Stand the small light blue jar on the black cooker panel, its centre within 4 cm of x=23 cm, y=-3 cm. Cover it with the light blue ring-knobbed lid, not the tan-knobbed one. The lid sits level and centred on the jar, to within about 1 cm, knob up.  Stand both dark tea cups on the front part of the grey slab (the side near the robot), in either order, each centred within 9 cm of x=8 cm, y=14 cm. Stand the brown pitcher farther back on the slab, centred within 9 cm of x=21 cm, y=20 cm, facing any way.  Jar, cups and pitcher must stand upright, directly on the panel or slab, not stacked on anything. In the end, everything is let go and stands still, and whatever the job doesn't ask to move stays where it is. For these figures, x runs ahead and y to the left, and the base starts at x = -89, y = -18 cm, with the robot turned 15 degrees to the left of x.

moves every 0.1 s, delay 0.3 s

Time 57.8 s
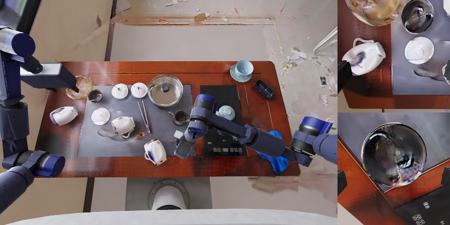C572 R521677274499600500549500587082e605627261 L397650322500600500600500501082e390630254 E500572

R533465501
R534465500
R535465501e528481517
R534465501e530476520
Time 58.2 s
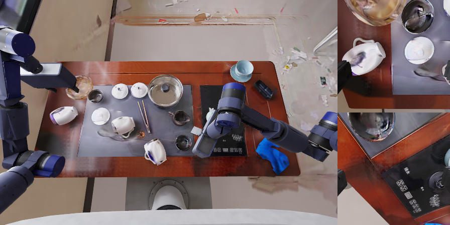C572 R538660275499600500549500587082e617622266 L397650322500600500600500501082e390630254 E500572

R534465502
R534465501
R535465501e533468518
R520480501e524474515
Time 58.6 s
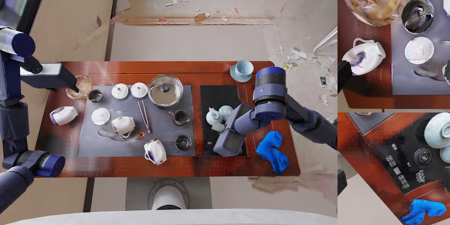C572 R551646275499600500549500587082e627616272 L397650322500600500600500501082e390630254 E500572

R505495502
hold
hold
hold
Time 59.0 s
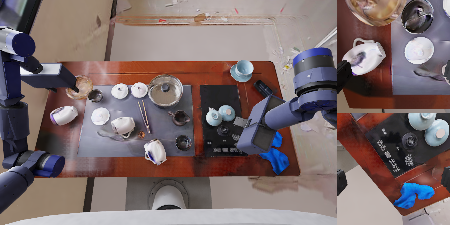C572 R562635275500600501550499587082e637607277 L397650322500600500600500501082e389630254 E500572

L501500501500501500500e499500500
L504501505501507501500e497498502
L508502511502514501500e493497504
L512503515503520501500e489495506
L515505517503525502500e486493507
L517508517503529502500e484492508
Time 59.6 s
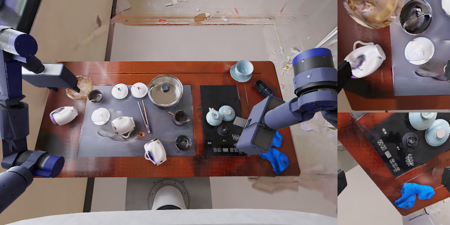C572 R562635275500600501550499587082e637607277 L398651323500600501600500493082e388629254 E500572

L518510517502532502500e483491509
L518514514501533502500e482489510
L518518511500534502500e481489509
L516521508499533502500e481488509
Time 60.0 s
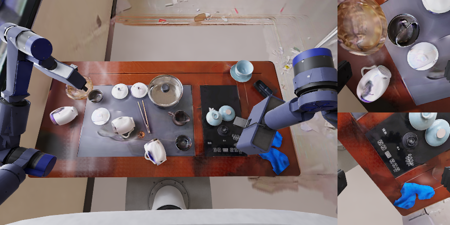C572 R562635275500600501550499587082e637607277 L406654332499600506585504448082e381626257 E500572

L514523505499532502500e481488508
L510525501498530501500e482488507
L507525499497527501500e484489506
L503524497497524501500e486490506
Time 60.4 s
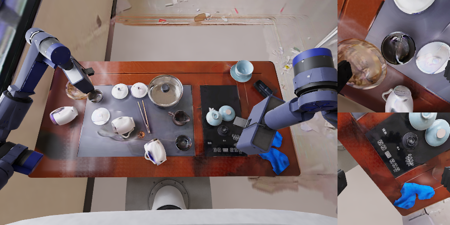C572 R562635275500600501550499587082e637607277 L414663335499600506547506412082e374621261 E500572

L501522496497520500500e487491504
L500518496498516500500e490492503
L499513497498511500500e493495502
L499508498499506500500e496497502
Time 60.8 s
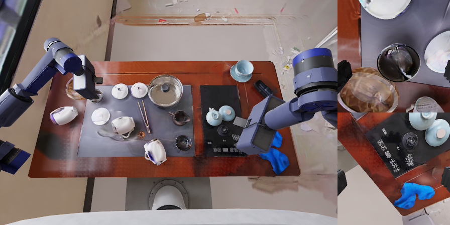C572 R562635275500600501550499587082e637607277 L417674334500600502510502401082e368617263 E500572

L499503499e498498501
hold
hold
hold
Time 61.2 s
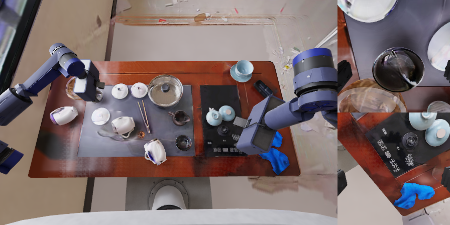C572 R562635275500600501550499587082e637607277 L416677333500600500500500400082e365615263 E500572

hold
L499505500
L498510499
L497512499
L497512499
L498512499
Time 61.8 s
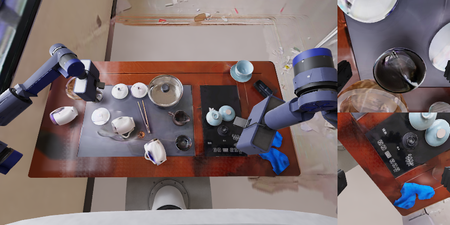C572 R562635275500600501550499587082e637607277 L416678334501600501499501400082e365615263 E500572

L499512499
L496511499
L493510500
L492508500
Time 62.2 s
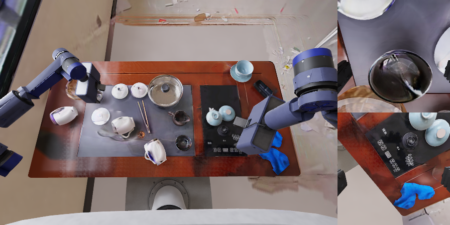C572 R562635275500600501550499587082e637607277 L415684334501600501499501400082e365616262 E500572

L491506500
L489506500
L489507500
L494504500500500500495
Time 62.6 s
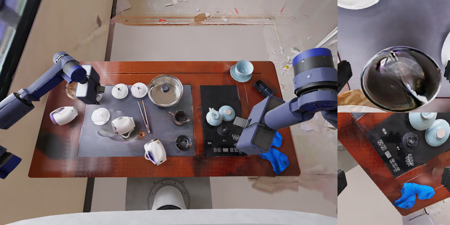C572 R562635275500600501550499587082e637607277 L413687334501600501499501400082e364616261 E500572

L499501500500500500495
L500500500500500500491
L500500500500500500491
L500501499499500500491
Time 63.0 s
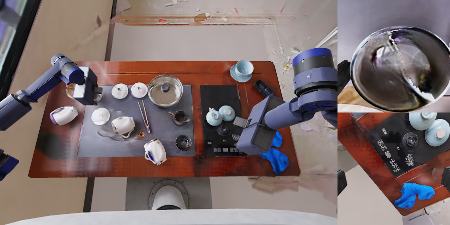C572 R562635275500600501550499587082e637607277 L409689334500600501499501400079e362616259 E500572

L500500500500500500491
L500500500500500500495
L500501499499500500495
L500485500500500500495
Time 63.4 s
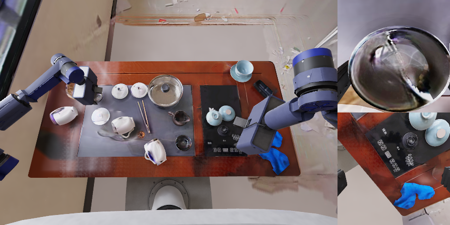C572 R562635275500600501550499587082e637607277 L409689334500600500499500400074e362616260 E500572

L499470500500500500506
L511465494
L522464489
L526465487
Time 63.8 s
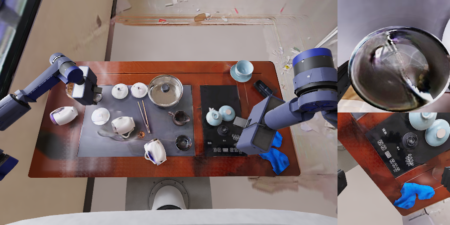C572 R562635275500600501550499587082e637607277 L409684333500600500498500400074e362616260 E500572

L526465487
L526465487
L525464487
L526464487
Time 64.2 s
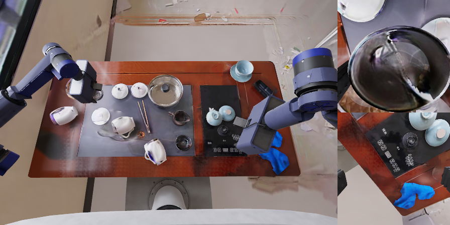C572 R562635275500600501550499587082e637607277 L419668327500600500499500400074e364615263 E500572

L526464487
L515479493
L504495499
hold
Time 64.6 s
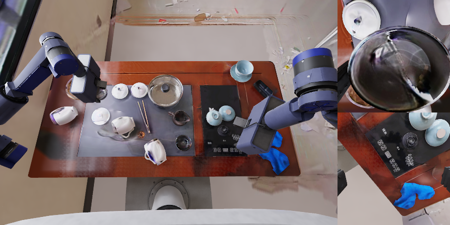C572 R562635275500600501550499587082e637607277 L430653322500600500499500400074e369614268 E500572

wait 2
L507504497500499501500e506502501
L527512489499496501500e520508500
L552522478498494501500e539514499
L573526467498493501500e554517496
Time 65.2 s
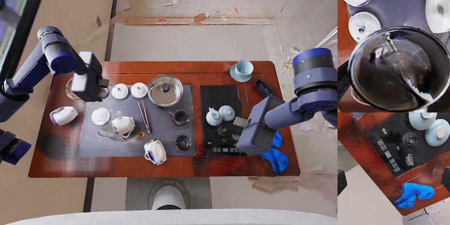C572 R562635275500600501550499587082e637607277 L432651322500600501500501400074e375614269 E500572

L585525457498492501500e564517492
L590519451499492500500e568515487
L587511449501493499500e566511483
L577504452502493499500e558506482
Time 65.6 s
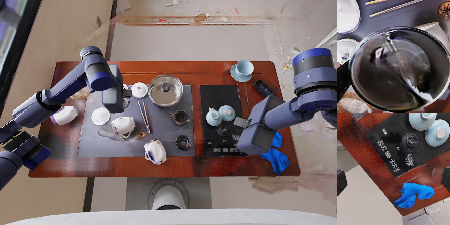C572 R562635275500600501550499587082e637607277 L456660311498600498511498401074e389619268 E500572

L559499461502494498500e545502485
L537497476501497498500e527501490
L514499491e511500496
L502500498
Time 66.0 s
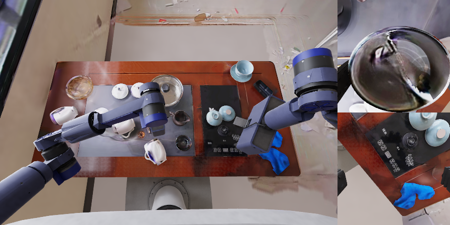C572 R562635275500600501550499587082e637607277 L491664292499600499523500403074e415623263 E500572

hold
hold
hold
L500506500
